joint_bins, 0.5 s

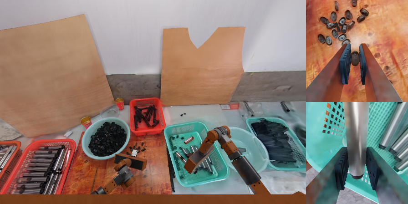R joints 118 -78 -118 -78 33 102 -14, 341 -208 115, -12 13 -98, 63 -75 -18, 22. L joints -83 -97 137 -88 26 64 -37, 409 109 73, 46 -12 -88, -24 -97 1, 11. Torso joints 351. Base. Camera 58 1 946, 69 0 -73, 0 -100 -1

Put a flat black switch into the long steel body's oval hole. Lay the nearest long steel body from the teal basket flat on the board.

161 92 91 142 130 150 90 30 122 210 165 68 37 113 222 0 128 128 128 128
